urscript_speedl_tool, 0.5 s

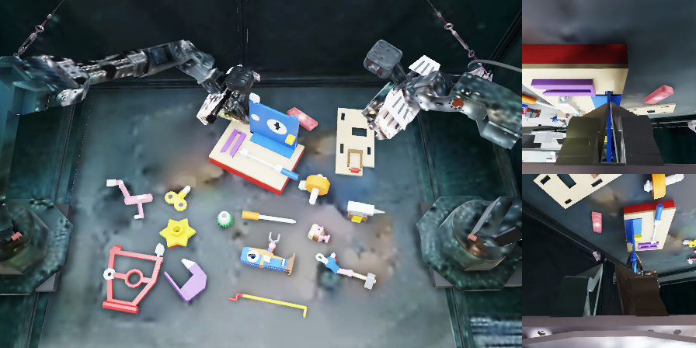R 210 730 507, -48 78 40, -62 2 -79, 15. L -26 895 591, 63 70 -33, 47 0 88, 0. Camera 961, 1 89 45, 100 -1 0

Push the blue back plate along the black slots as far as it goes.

speedl(in_tool([0.000, 0.000, 0.000, 0.00, 0.00, 0.00]), a=5) # right
rq_move(188) # right
speedl(in_tool([-0.017, -0.007, 0.014, 0.01, -0.03, 0.01]), a=5) # left
rq_move(255) # left
